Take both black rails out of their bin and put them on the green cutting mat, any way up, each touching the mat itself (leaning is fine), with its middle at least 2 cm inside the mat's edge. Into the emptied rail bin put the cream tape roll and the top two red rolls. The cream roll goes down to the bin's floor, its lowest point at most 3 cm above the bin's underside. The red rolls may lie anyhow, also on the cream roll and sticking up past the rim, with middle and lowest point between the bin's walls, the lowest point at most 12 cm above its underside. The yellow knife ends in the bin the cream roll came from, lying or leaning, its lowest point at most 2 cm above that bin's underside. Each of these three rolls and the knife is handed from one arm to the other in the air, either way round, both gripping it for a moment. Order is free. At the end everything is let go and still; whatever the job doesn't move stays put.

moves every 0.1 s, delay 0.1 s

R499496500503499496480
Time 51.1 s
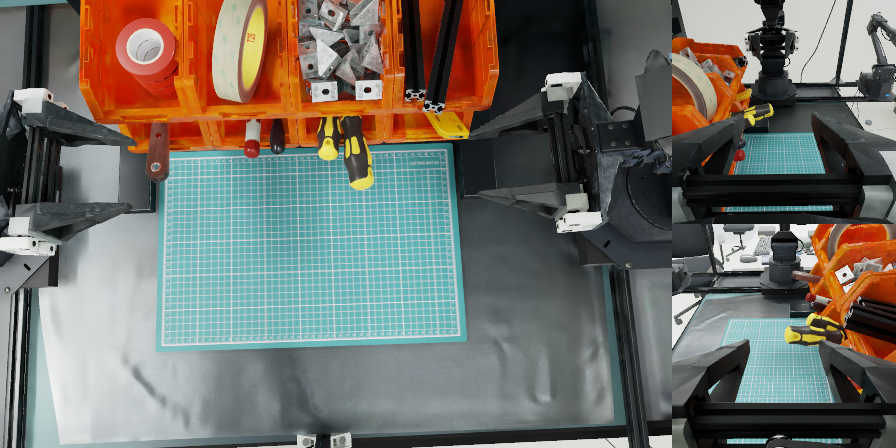C580 R534632289402518495496502600057 L449623284600499501501498400057

R499492500507498492480
R497481500513494486488
R495473501517491481500
R494472503516488477500
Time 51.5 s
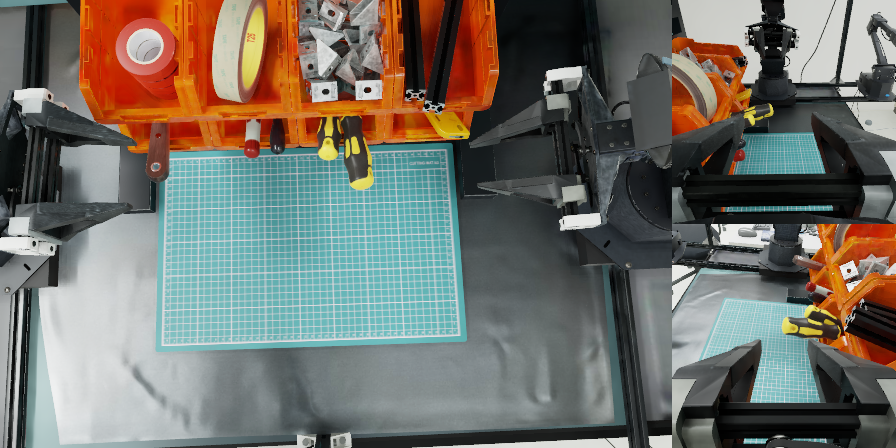C580 R533631289405532495491490599037 L449623284600499501501498400057

R494472506516487476500
R493476508516485477500
R493480509517483477500
R492484513516481477500
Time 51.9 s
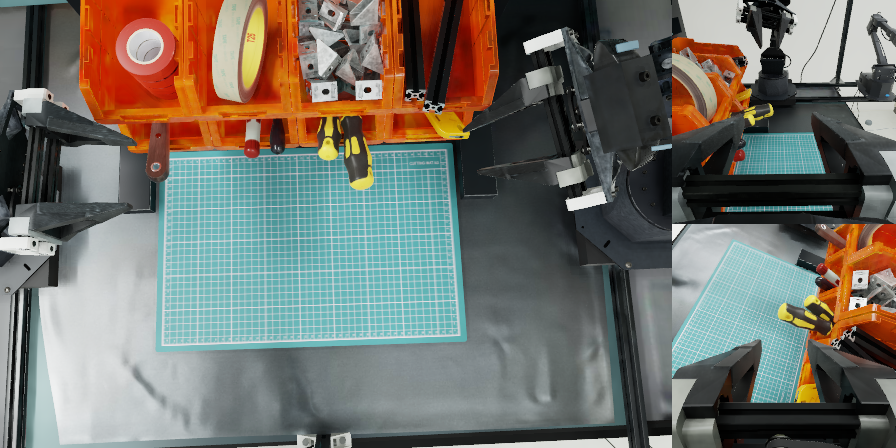C580 R531625291421560489468475591037 L449623284600499501501498400057

R492486515515479478500
R491489517513478478500
R491491518513478478500
R492491518513478478500
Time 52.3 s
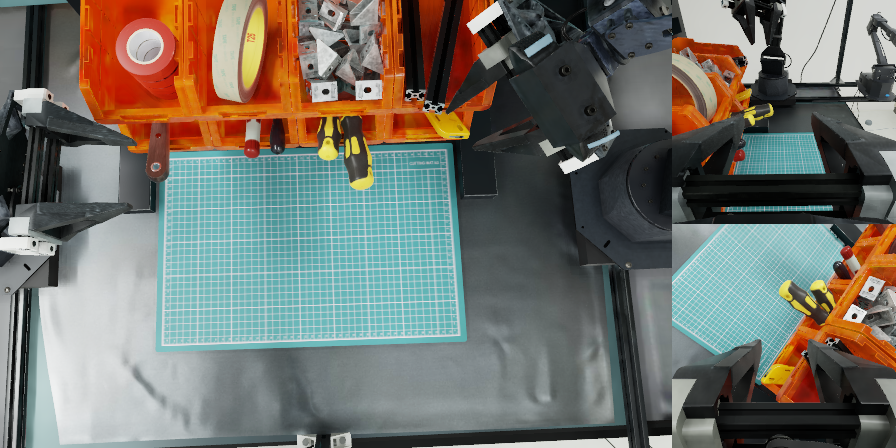C580 R527623296446582485438473573037 L449623284600499501501498400057

R492491519513478478500
R493491519513477478500
R493491519513477478500
R494491517513478479500
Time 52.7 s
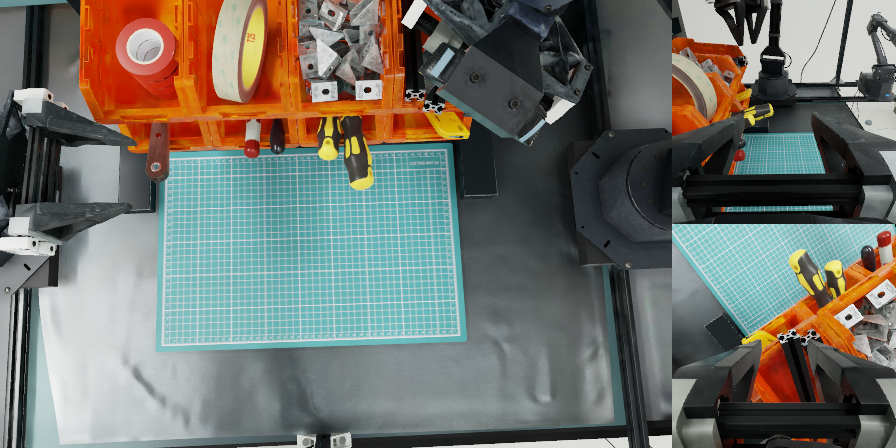C580 R524623302476596488414484548037 L449623284600499501501498400057

R495491514512479481500
R497490509509484486500
R499490506506489491500
R501490503504494497500
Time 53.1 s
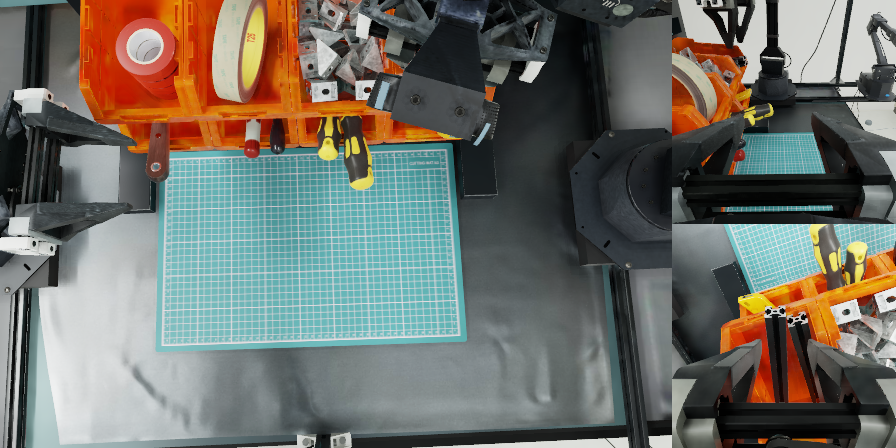C580 R521623308500600497404500527037 L449623284600499501501498400057

R502491500502497500500
R503491498
R503491497
R503492497
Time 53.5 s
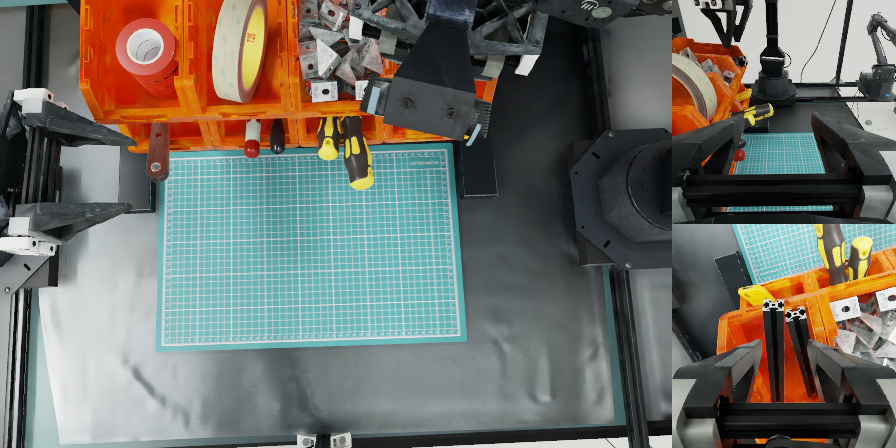C580 R521623308503600499403503524037 L449623284600499501501498400057

R503491497
R503492498
R502493499
R502494499
R502496499
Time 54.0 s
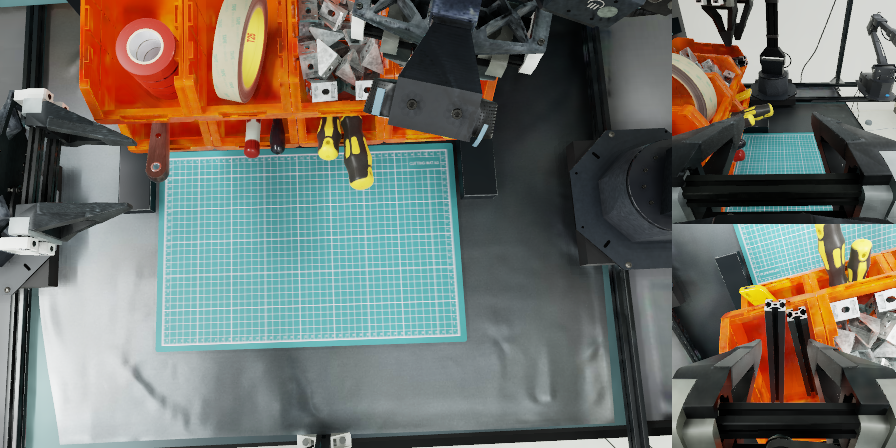C580 R521622308502600500403502523037 L449623284600499501501498400057

R501498500
hold
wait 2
R501508494501499503493
R502516489502499506493
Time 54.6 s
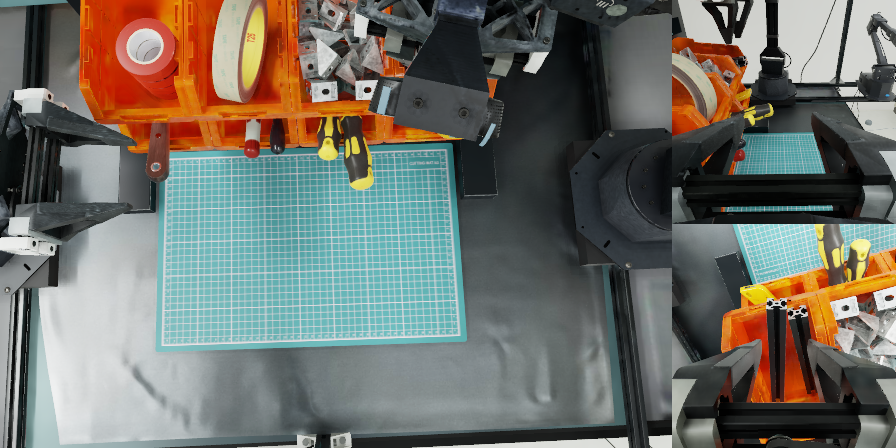C580 R522621308501600500403501523036 L449623284600499501501498400057

R502524486502498507500
R502527486501499506500
R502525492501500504500
R501523496
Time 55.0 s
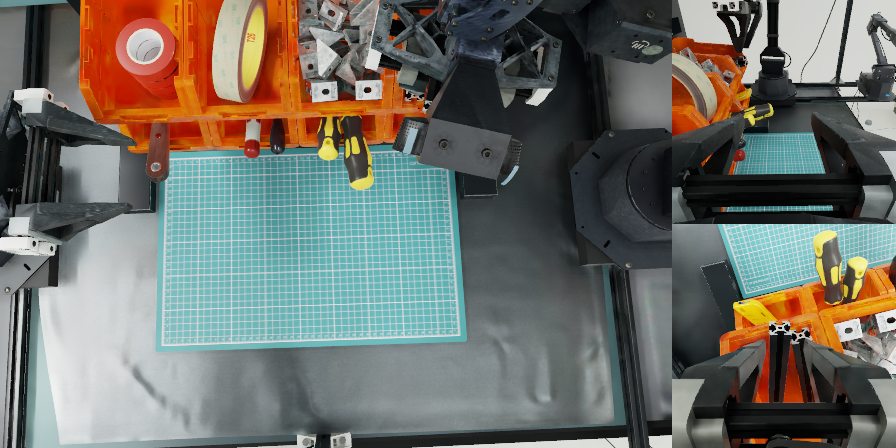C580 R522627303491600502402491519031 L449623284600499501501498400057

R501521500
R501520500
R501514500
R501509501
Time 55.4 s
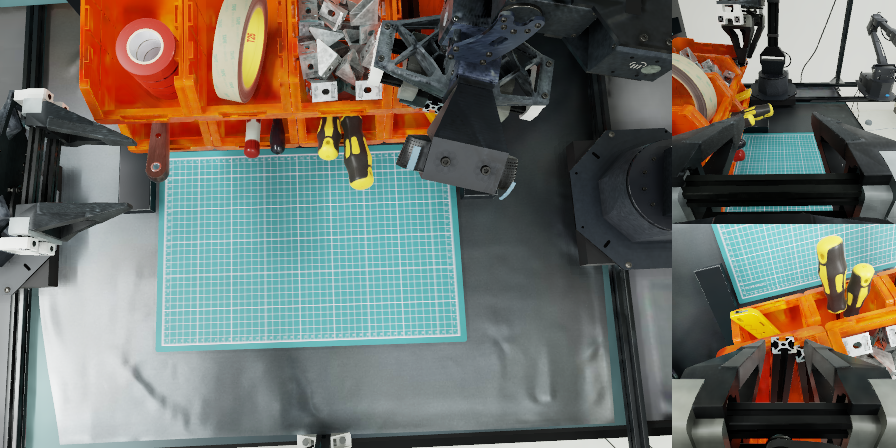C580 R522632303490599502402490519031 L449623284600499501501498400057

R508506501499499497500
R514506500499497496500
R518506500499495496500
R519507501499495496500
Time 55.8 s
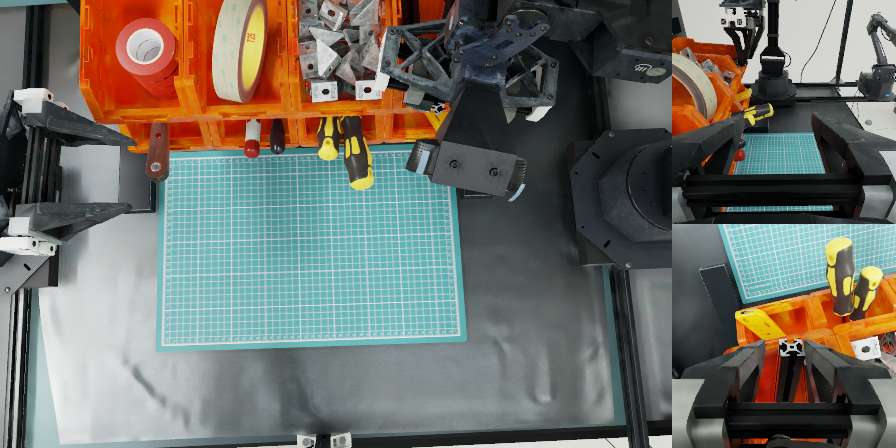C580 R525633302491600502402491516031 L449623284600499501501498400057

R514507502499497496500
R508507503499500497500
R504507503500501497500
R502506504
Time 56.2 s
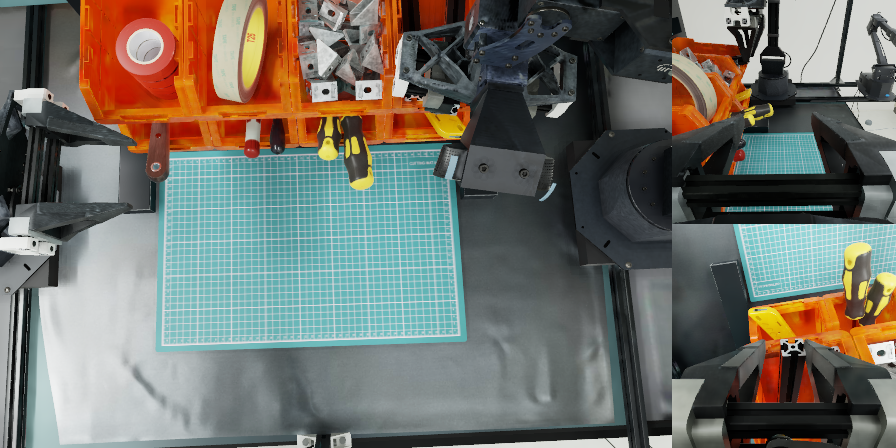C580 R528633302492600501401492511030 L449623284600499501501498400057

R502506504
R502506503
R502506503
R500505502
R500503501
